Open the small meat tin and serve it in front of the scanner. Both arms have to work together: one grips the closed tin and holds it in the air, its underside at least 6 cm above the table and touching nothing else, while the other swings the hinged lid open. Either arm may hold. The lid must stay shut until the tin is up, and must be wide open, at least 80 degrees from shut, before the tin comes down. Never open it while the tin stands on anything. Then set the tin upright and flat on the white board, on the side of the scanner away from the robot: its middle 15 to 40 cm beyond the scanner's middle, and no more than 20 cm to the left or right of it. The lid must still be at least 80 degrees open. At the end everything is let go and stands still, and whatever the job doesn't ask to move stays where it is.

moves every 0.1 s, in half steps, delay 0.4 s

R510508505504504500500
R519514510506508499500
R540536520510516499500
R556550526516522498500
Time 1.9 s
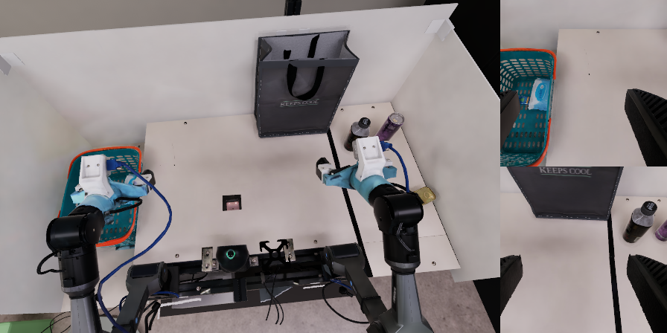C562 R557656339490562578599500513095 L416658326492565576600502509095

R573562532518528500500
R581564533520530500500
R593560530524534499500
R604556525526538497500
R615556512525544493500
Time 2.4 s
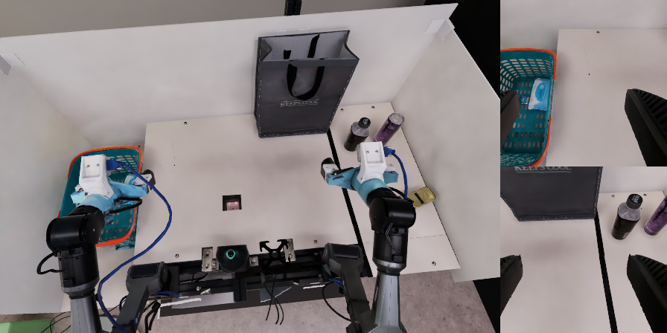C562 R566666343502559580600499498095 L416658326492565576600502509095

R623558501521548490500
R620562486515550490495
R617566478511550489495
R609568473507552493500
R606570471505552494500
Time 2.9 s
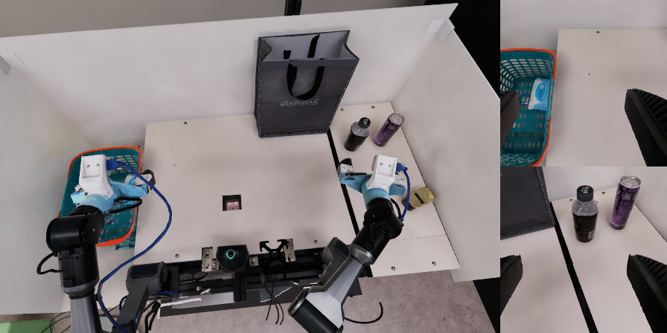C562 R587681347525548584596501471095 L416658326492565576600502509095

R598562470504552496500
R592556469504552496500
R588550467504554496500
R584546465506556497500
R581544460507556495495
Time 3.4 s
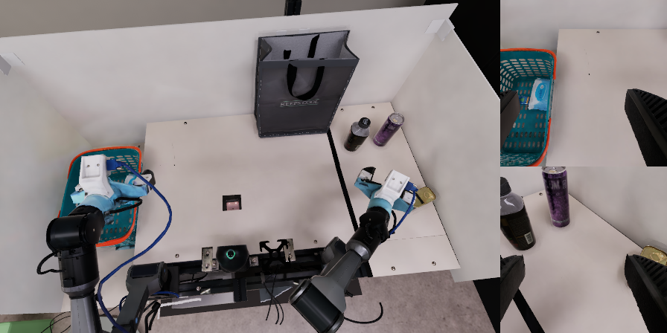C562 R607695343552543574582499443090 L416658326492565576600502509095

R577546456505554492495
R562544462503544492500
R550542469503534494500
R530528483502520496500
R517520494502508496500
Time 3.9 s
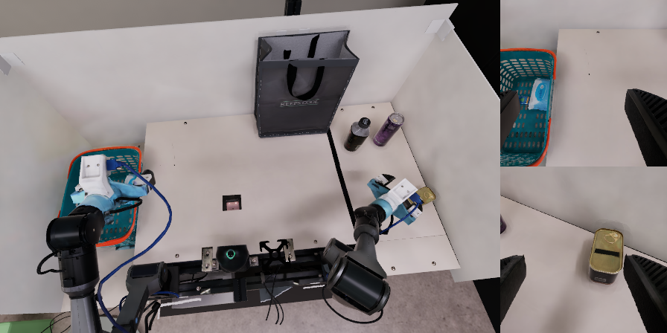C562 R624707337576542550555499417087 L416658326492565576600502509095

R506510499
hold
hold
hold
hold
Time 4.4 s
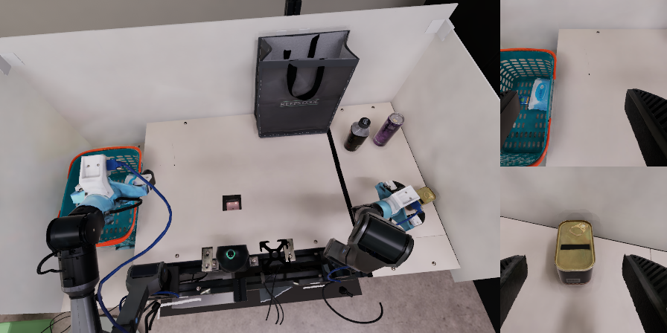C562 R632715333585541535538500407086 L416658326492565576600502509095

hold
hold
hold
hold
hold
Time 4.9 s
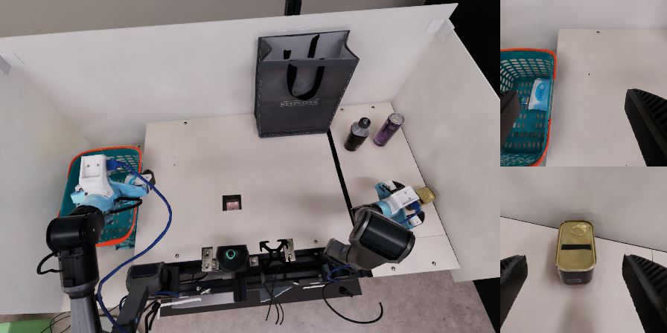C562 R632716333585540535538499408086 L416658326492565576600502509095

R511510507
R523522514
R540534524502498500500
R553538534
R557538536504496498500
R553534536504496498500
R541524528504498496493
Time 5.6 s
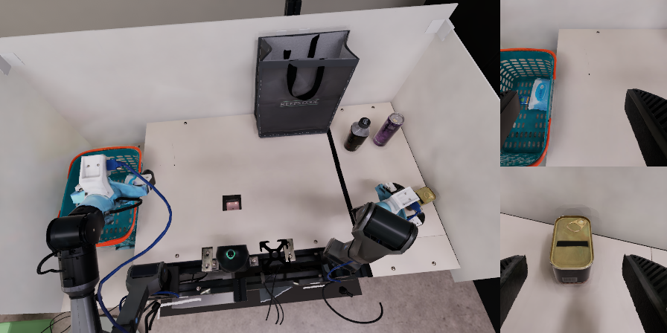C562 R634719333585541534538497408086 L416658326492565576600502509095

R532516521504500496493
R521504514504500496493
R515496510
R509494507504500498494
R507492507502500498495
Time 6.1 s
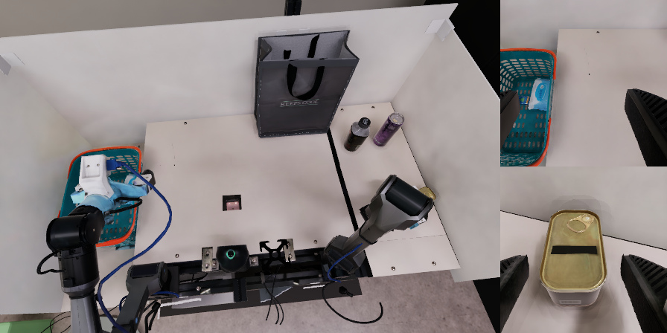C562 R644729338584542535540498408080 L416658326492565576600502509095

R506492505502500498492
R506492505502500498494
R504494504502500498460
R502496502502500500460
R502496502502500500460
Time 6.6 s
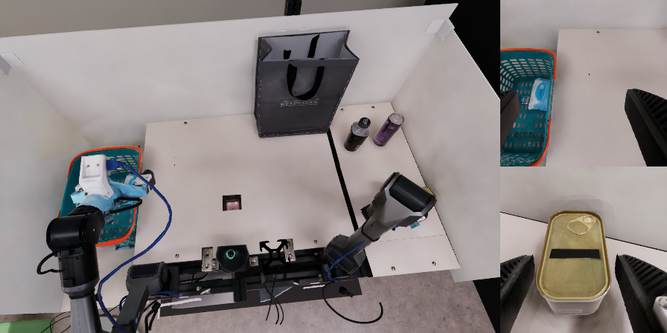C562 R645730339584541536540498408072 L416658326492565576600502509095

R502498502500500500460
R502498502500500500460
R500498502500500500460
hold
hold
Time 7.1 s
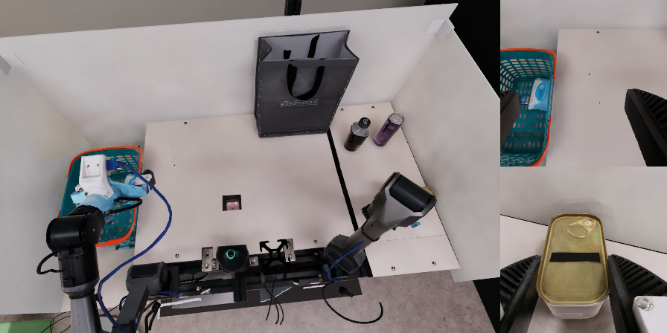C562 R646729339584541536540499408053 L416658326492565576600502509095

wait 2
R496482502
R492466501500498498490
R461434510503488492490
R434406517503476486490
R403402524504464482490
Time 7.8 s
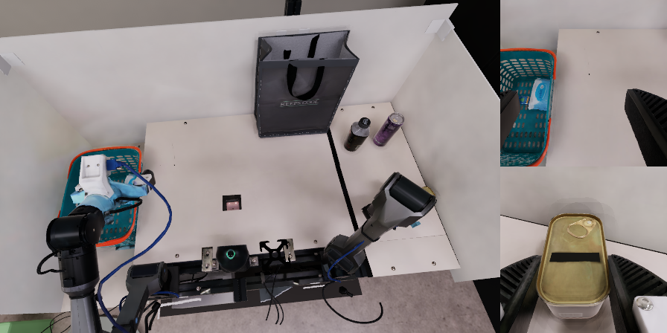C562 R646729339584541536540499408053 L416658326492565576600502509095

R385410526504458482490
R372428529504452482490
R368440528502448482490
R368452532500444480490
R370460535500440480490
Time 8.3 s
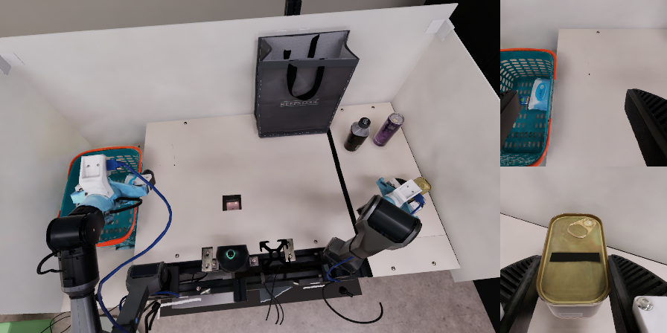C562 R633715342579537549552500415053 L416658326492565576600502509095

R371466541498440480490
R371468545498438480490
R370468549499438476490
R372468551498440478490
R370464553499440476490 L507502509498506502500
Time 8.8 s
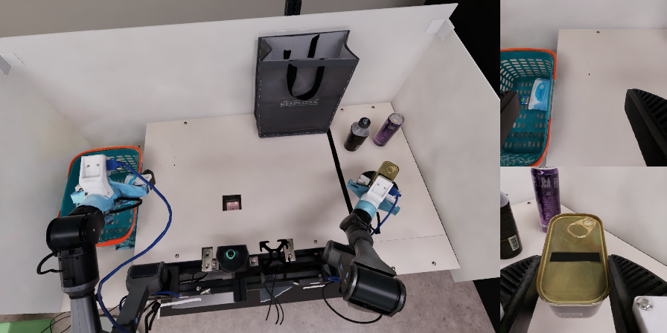C562 R604705349557529577581495442053 L416658326492565576600502509095

R368460554498442478490 L514504516495514506500
R364458552501444476490 L534510536491530513491
R360462552501444476490 L553512554490544519491
R357474543499446476490 L568514565488554521486
R353482539498446478490 L573514570488558523490
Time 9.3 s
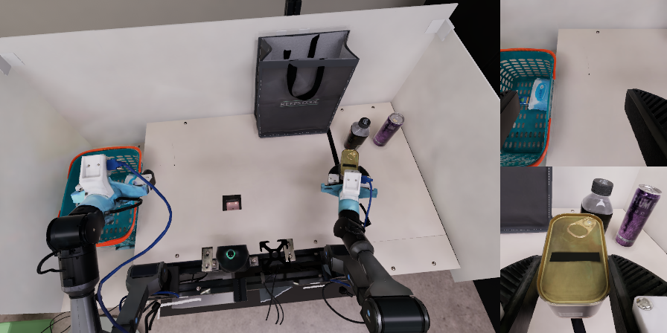C562 R576702358520529594597482485053 L416658326492565575600502508095

R346490526501446476490 L581518569490560523485
R343492520504446476490 L588522566490562521490
R343498506508444479490 L594528560490562519486
R345498498510444481490 L598532559490564519490
R347498486514444485490 L603536553492562517494
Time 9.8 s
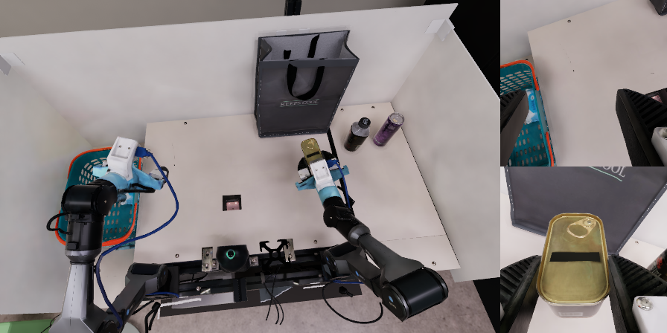C562 R546699365485532593592469526053 L427664337507574567596515474076

R345496478515444490490 L605542549492562515500
R350494474515444494490 L608550544495560514500
R354492473515446495490 L610556542497560514500
R373488481514454497490 L609562538497556512500
R391486487514462499490 L605566535497552510500
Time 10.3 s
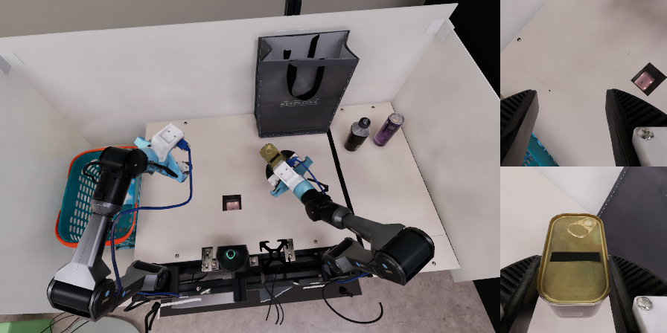C562 R511704362451538578565456562053 L447674350522584549568522430060

R420484494512472503490 L587564531499540506500
R442482500510482505490 L571560530500530502500
R464480502507490507490 L546542525502518500500
R477478504507494507490 L530528519502510498500
R485478505507496507490 L517510512
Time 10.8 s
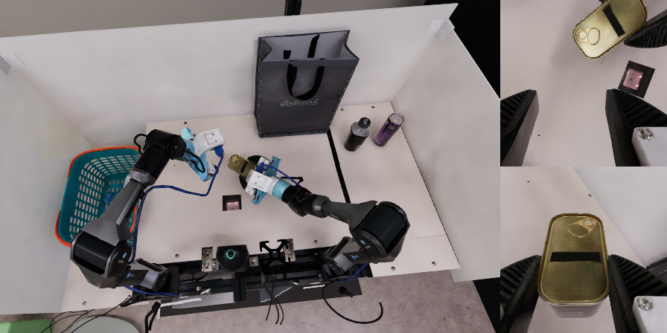C562 R490707357433540563542451576053 L465689357529590533537522410060

R485478505507496507490 L512502505
R485478505507498507490 L510500503
R487476505505498509490 L508500501
R489480505505498507490 L508500501
R493486505 L506498501
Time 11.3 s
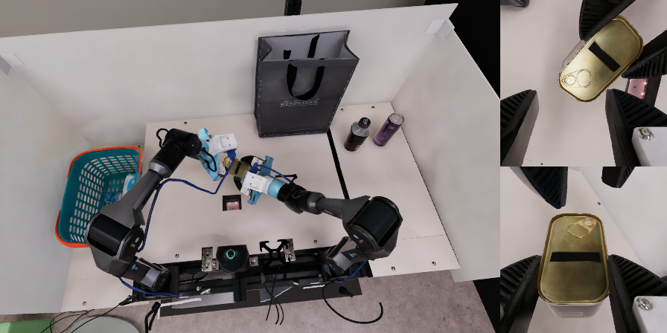C562 R486708357430540559537450578053 L472697361531590530526522406060

R496494502
hold
hold
hold
L503514512498498498500
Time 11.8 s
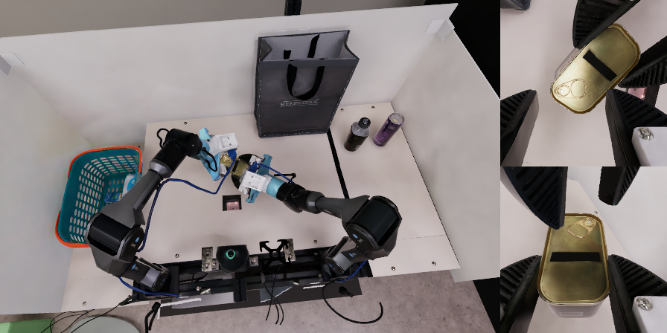C562 R484705357428536559538449577053 L473697361532590530526522406060

L503528524496494496500
L503532526498494496500
L501528524
L496512524
L489502527
R500494500 L485494533
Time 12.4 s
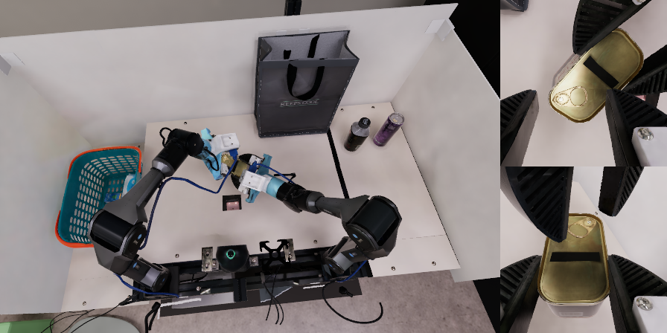C562 R484705357428536559538449577053 L474700363533590529527521406060

R500492500 L482488536
R498494500 L485490527
R498494498 L486492521
R498496496 L482488516
R498496496 L480484514
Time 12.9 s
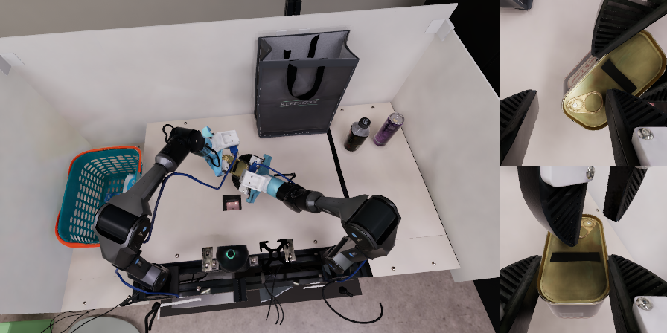C562 R485706358428537559538449577053 L474702367534589529528519406060

R498498498 L481480512
L479478512
L477474510
L477472510
L477468510
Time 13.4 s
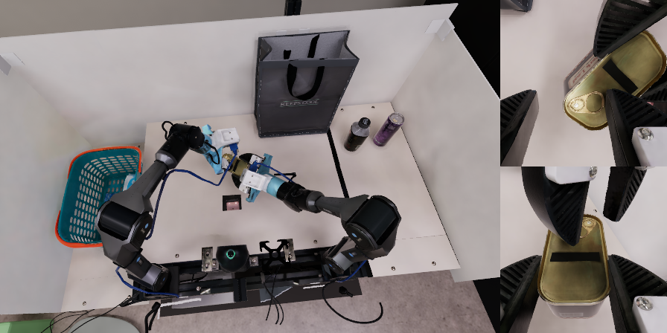C562 R485705358428536560539449577053 L474702367535590527528518406060

R502504500 L475466509
R504506500 L475464511506498501500
R504510500 L475462511506498501500
R506512501 L475466511506496501500
R506512501 L477472512508496503500
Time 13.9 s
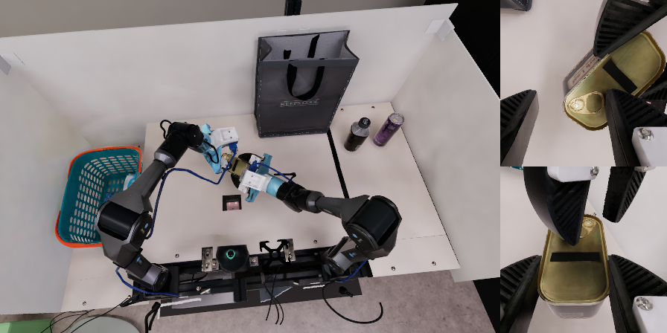C562 R484704358427535559539449577053 L474700367534590526528517405060

R504512498 L478474514508496501500
R504510498 L480476514508496501500
R504510498 L480476514508496503500
R504510498 L480476514508496501500
R502508498 L482478514508496501500
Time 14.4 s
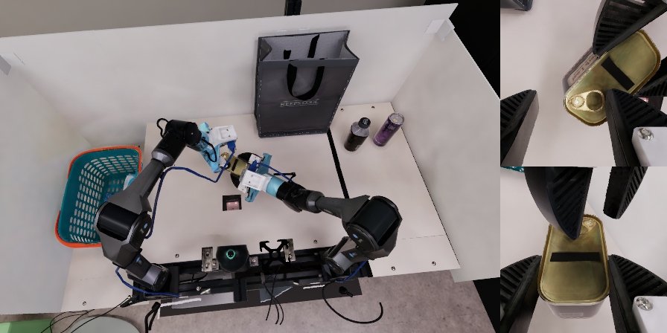C562 R484703358427534559538449577053 L473698366535590525527516405060

R502508498 L484484514508498501500
R502506498 L488492515
L495500510
R494490503 L506506499
R491484505504500504490 L515508488494504499500
R493484505504500504490 L515510488494504499500
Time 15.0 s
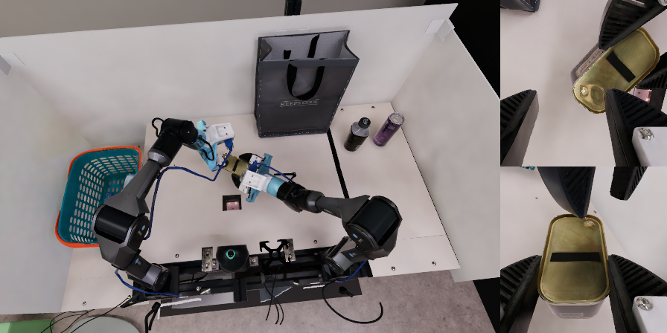C562 R485705358428536559538449577053 L470695368534589529529519406060

R493484505 L511508489
R495486506 L507510491
R498492504 L505508492
R498494502 L503508494
R498494502 L503506494
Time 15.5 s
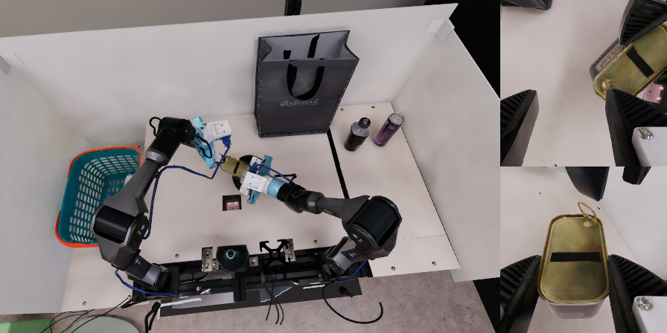C562 R485706357428538559537449578053 L469694370533589532529522407060

R498494502 L500502496
R500496502
hold
hold
hold
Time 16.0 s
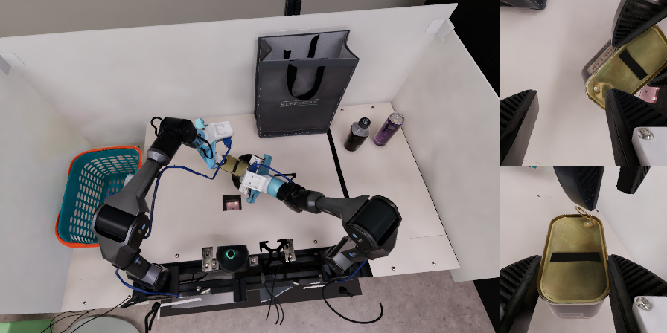C562 R485705357428536559538449577053 L470695369534589530529520406060

hold
L501498490502500498500
L502496478505500494500
L507504469505500494500
L515506467507500495500
L520514484506500497500
L520520498506498497500
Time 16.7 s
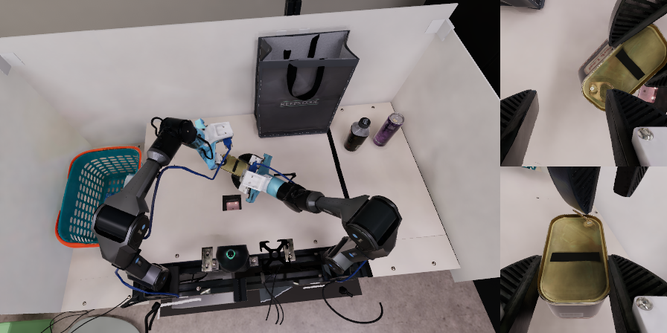C562 R484705357428536559538449577053 L470696367534590529529519406060

L515522514506496497500
L512524521504496498500
L508518523
L506514519
L500502522
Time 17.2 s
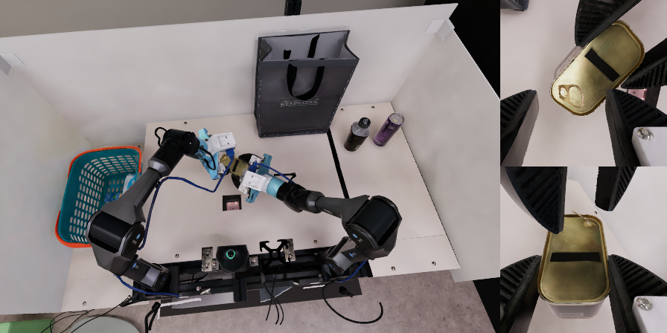C562 R484705357428536559538449577053 L473699362535589529527520406060

L497496530
L492490533
R498496498 L488488533
L486484523
L484478514
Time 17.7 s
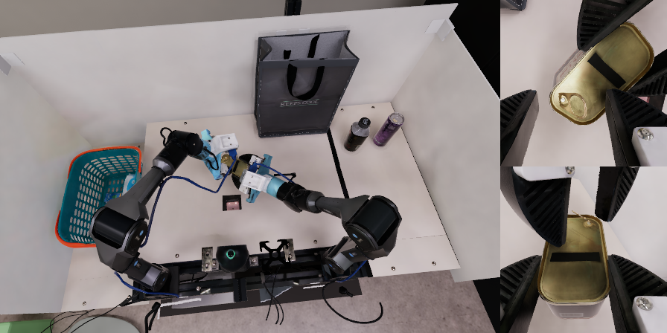C562 R485705358428537559538449577053 L474702364535589529527520406060

L485476508
L485474506
R502504500 L486472503
L486468499
R502504500 L488472499
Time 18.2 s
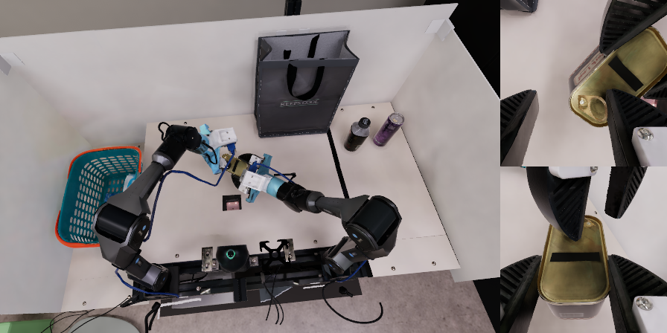C562 R484705358428535559538449577053 L473700368535589529528520406060

R502504500 L490474503
L494484501504498498485
L498490498504498498485
L504500498506498499480
L506510499506498499487
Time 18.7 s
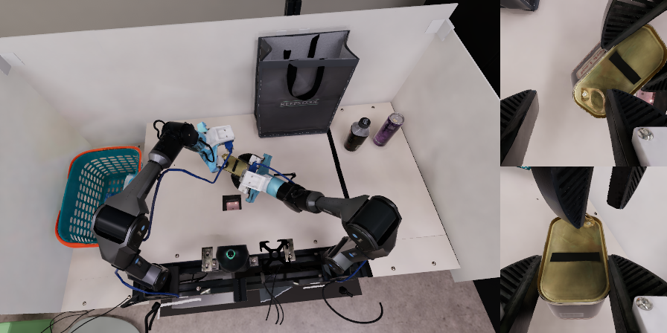C562 R484705358428535559538449577053 L471698367535589529528519406060

L506510503506498499487
L504506504506498499492
L504498502506498499492
L502494500506496499495
L500492502506496499489
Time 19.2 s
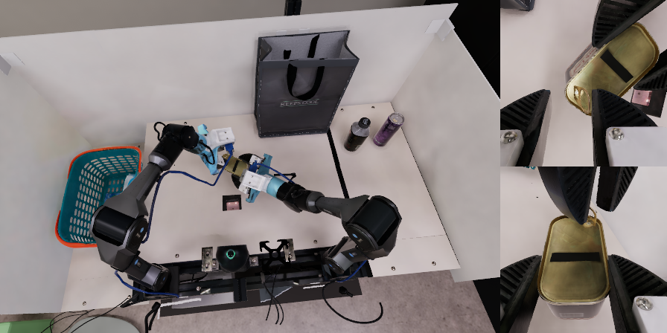C562 R485705358428536559538449577053 L472699366536589528527519406033

L498490504506496499491
L497490506506498499481
L495490510506496499485
L495492508506498499495
R500496502 L498492502
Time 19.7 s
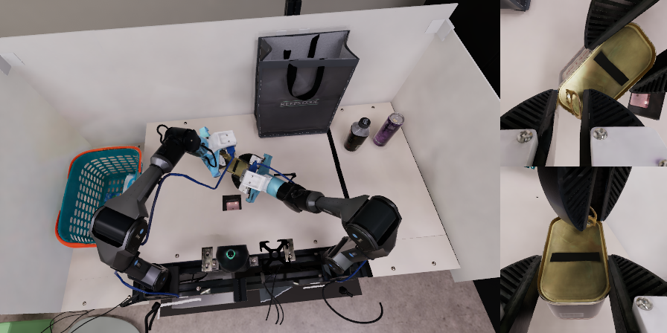C562 R485705358428536559538449577053 L473700364536589528527519406018

R500496502 L500492502
R498496502 L500494504
L500494502
L500494502
L500496502
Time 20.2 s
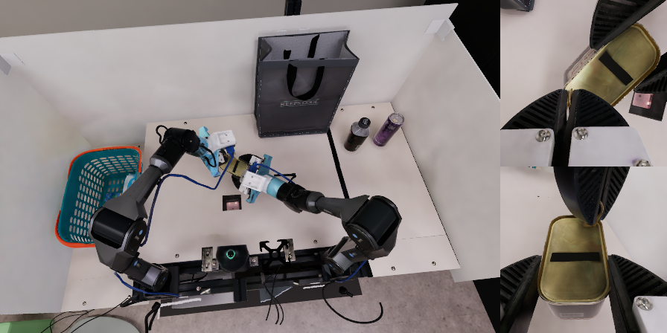C562 R485705357428536559538449577053 L473700365536588530528520406003

hold
hold
hold
L500494498501500494506
L498490496501502488500
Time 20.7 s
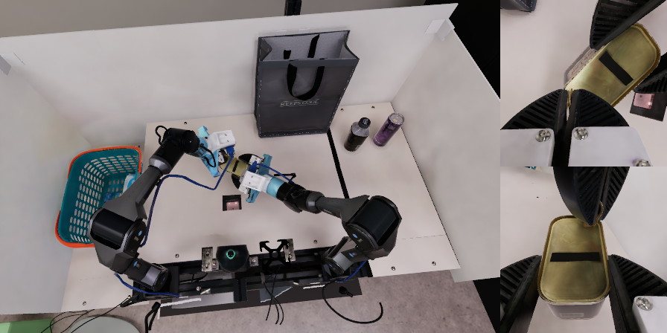C562 R484705358428536559538448577053 L472699365536588531529521406003

L499484494504502484500
R502504500 L501478490504502482500
R504506500 L501470486506498483500
R506510501 L504464482508494481500
R508514501 L510458477512490483500
R512520503494504495490 L517454472514488483500
R514522505494506495490 L523452468518484486500
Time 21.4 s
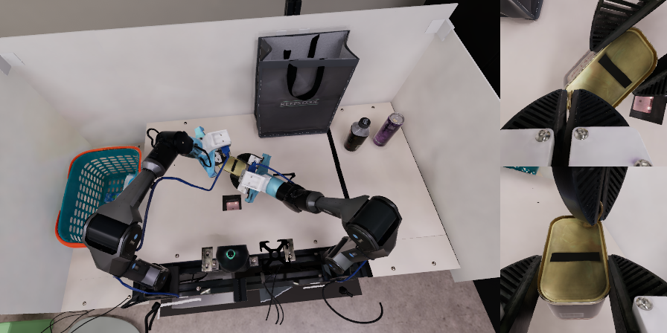C562 R483703357426533559537448577053 L471697365543584533530522407003

R512520505494504495490 L528454467519484490500
R510518505494504497490 L531458469519484494500
R506512503 L531464471518484498500
R502506500 L527472477516486498500
L524474480514488499500
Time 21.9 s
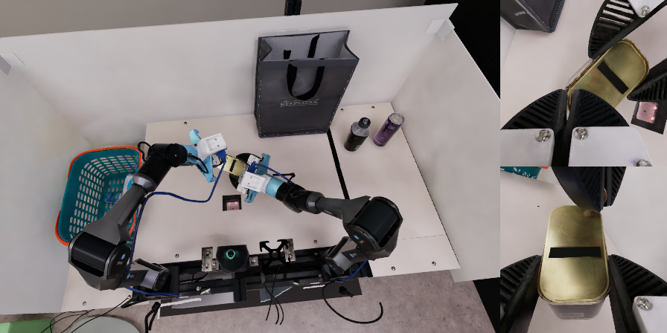C562 R483703357426533559537447576053 L472691361545577546536531412003

L518480486508492497500
L515484492505494494500
L513486493503498492500
L513486493501498492500
R498496502 L513484495501498492500
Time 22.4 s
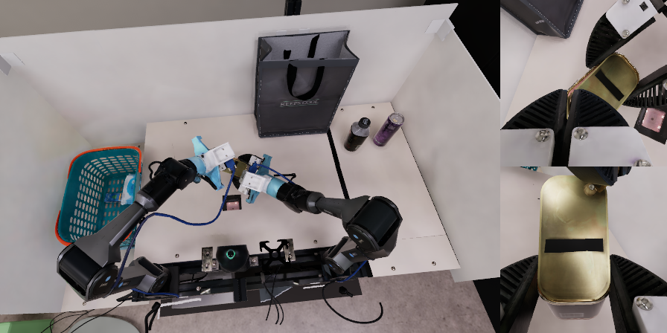C562 R484705357428536559537448577053 L475687357537572559541544420003

R498496502 L513486495501498492500
L513486495501498492500
R498496502 L510488497501498494500
R498496500 L506492499
R498496502 L504496500
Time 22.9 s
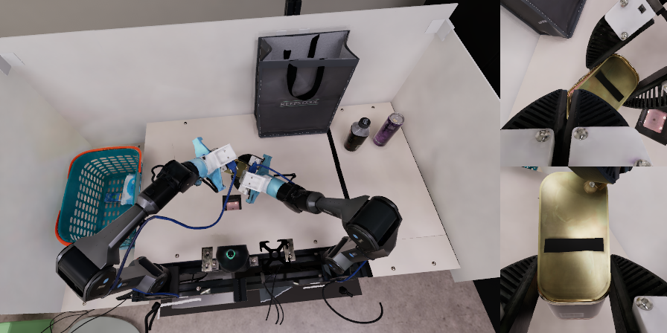C562 R484705357428536559537448577053 L475687357536571560542545421003

R498496500 L504496502
R498494500 L504496502
R498496500 L502496502
R498496500
R498496500
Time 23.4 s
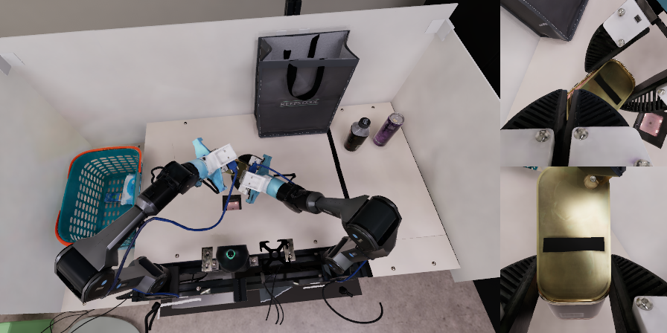C562 R484705357428536559537449577053 L476686356537570561544544422003

R498496500
L500498500500500500514
L498498500500500500510
L485496490496500500505
R494492495504494498490 L463504484492498503500
R495492493498492504490 L448512480473492493500
R495494491491490509490 L436520479456488483500
